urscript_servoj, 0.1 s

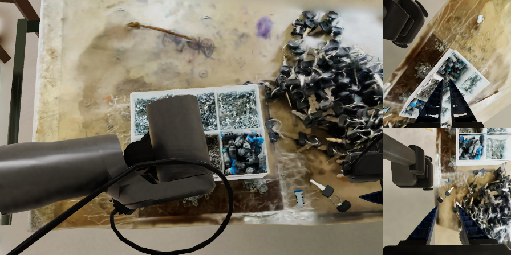R joints -105 -105 90 -111 58 -79 27, 310 -301 125, -1 26 -97, 100 3 0, 49. L joints -120 44 -93 -101 -75 -77 57, 371 46 83, 14 12 -98, 72 67 18, 13. Camera 203 11 830, 30 -2 -95, -6 -100 0
servoj([-1.8321, -1.8258, 1.5638, -1.9346, 1.0101, -1.3842, 0.4670]) # right
rq_move(131) # right
servoj([-2.0979, 0.7718, -1.6243, -1.7681, -1.3148, -1.3448, 0.9926]) # left
rq_move(221) # left

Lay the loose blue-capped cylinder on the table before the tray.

rq_move(128) # right
servoj([-2.1090, 0.7273, -1.5903, -1.7528, -1.2664, -1.3502, 0.9611]) # left
rq_move(255) # left
